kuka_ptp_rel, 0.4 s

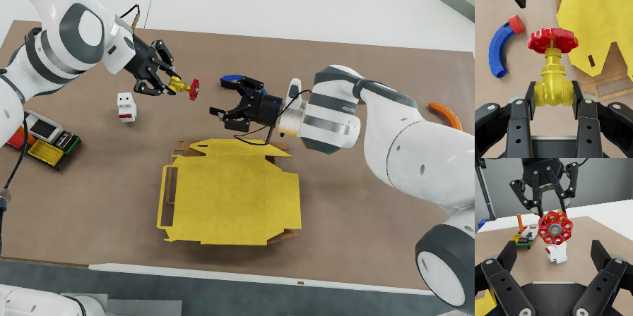R joints 31 13 -2 -123 124 119 -140, 525 80 220, 22 97 0, 97 -22 -9, 87. L joints -8 -2 -5 -116 -39 118 113, 550 188 222, 3 -57 -82, -96 21 -18, 39. Camera 8 1 965, 43 2 -90, 7 -100 2

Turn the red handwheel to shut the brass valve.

R: PTP_REL {A1 0.93, A2 3.19, A3 0.83, A4 3.64, A5 1.90, A6 0.32, A7 -0.74}
R: GRIP(87.6)
L: GRIP(0.2)
